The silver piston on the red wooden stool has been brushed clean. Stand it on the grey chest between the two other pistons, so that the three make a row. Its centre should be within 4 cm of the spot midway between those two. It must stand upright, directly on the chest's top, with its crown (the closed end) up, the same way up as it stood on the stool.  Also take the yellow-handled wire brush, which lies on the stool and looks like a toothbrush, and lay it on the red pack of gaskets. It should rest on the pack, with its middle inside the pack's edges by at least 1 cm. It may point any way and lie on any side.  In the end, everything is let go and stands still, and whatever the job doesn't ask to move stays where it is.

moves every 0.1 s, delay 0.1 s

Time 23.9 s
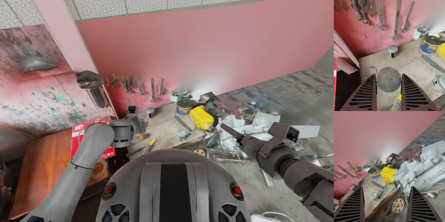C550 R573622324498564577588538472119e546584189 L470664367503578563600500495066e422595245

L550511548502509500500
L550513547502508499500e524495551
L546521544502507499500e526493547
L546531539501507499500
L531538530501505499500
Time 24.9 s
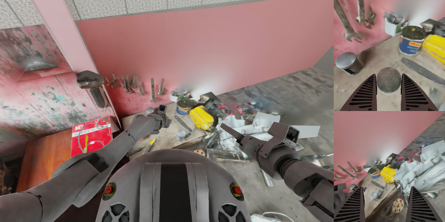C550 R573622324498564577588538472119e546584189 L500693391515577562597501475066e439589278

L503505502
L503503502
L503501502
L503499502
L503498502
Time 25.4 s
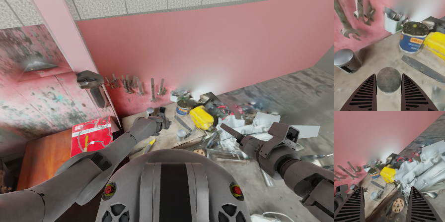C550 R573622324498564577588538472119e546584189 L500696391515577562597500476066e440589279

L502498502
L502498502
L501498501
hold
hold
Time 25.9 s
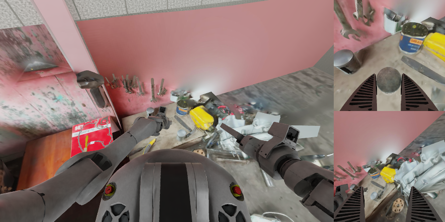C550 R573622324498564577588538472119e546584189 L501695392516577562597500475066e441589279

hold
hold
L500500500500500500522
L500500500500500500522
L500500500500500500514
hold
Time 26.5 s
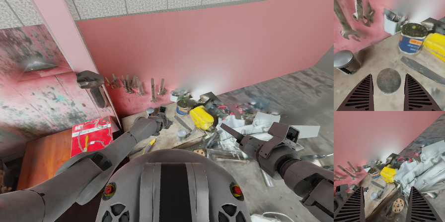C550 R573622324498564577588538472119e546584189 L501695392516577562597500475086e440589279

hold
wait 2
L499494495
L498488491
L494480482
L492474477
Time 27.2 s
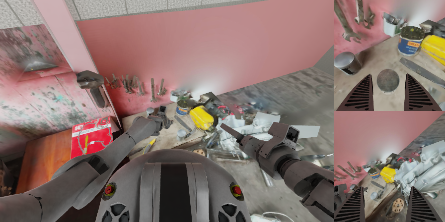C550 R573622324498564577588538472119e546584189 L500689390516576563597500476087e437591275

L493467474
L493463473
L495467478
L496474483
L498487490
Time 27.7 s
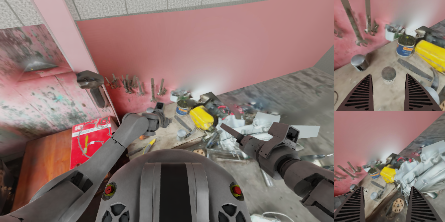C550 R573622324498564577588538472119e546584189 L498672380516576563597500476087e430593265

L499497495
L498501497
L498501498
hold
hold
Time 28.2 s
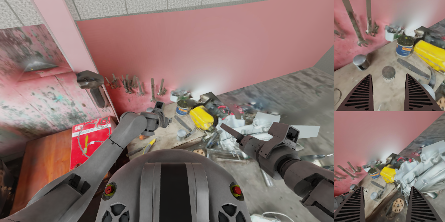C550 R573622324498564577588538472119e546584189 L498671379516577562597500475087e429594264

hold
hold
hold
hold
hold
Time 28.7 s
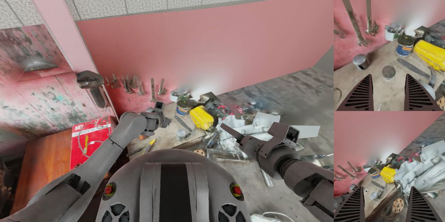C550 R573622324498564577588538472119e546584189 L497671379516577562597500475087e429594264

hold
hold
hold
hold
hold
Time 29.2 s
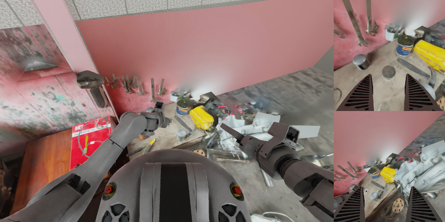C550 R573622324498564577588538472119e546584189 L497671379516577562597500475087e429594264

done
